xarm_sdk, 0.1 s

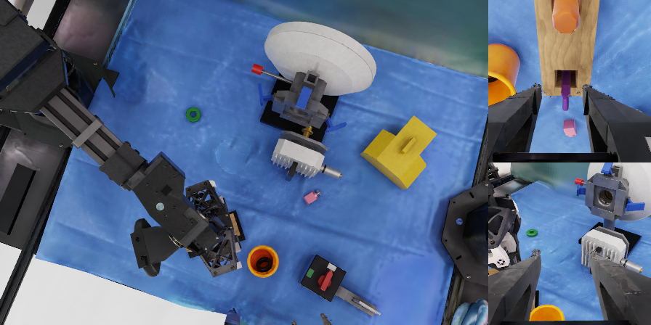R -252 -114 269, 85 51 -8, 52 -86 0, 35. L -155 52 116, 10 -15 -98, 81 59 -1, 30. Camera -185 8 911, 19 6 -98, 31 -95 0
right.set_servo_cartesian([-252.0, -114.0, 268.6, -176.7, -85.4, 27.7])
right.set_gripper_position(430)
left.set_servo_cartesian([-154.7, 52.2, 116.1, -179.3, 10.5, 126.4])
left.set_gripper_position(361)

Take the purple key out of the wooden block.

right.set_servo_cartesian([-252.0, -114.0, 268.7, -177.3, -85.4, 28.4])
right.set_gripper_position(438)
left.set_servo_cartesian([-152.3, 53.7, 109.6, -180.1, 10.1, 126.7])
left.set_gripper_position(363)
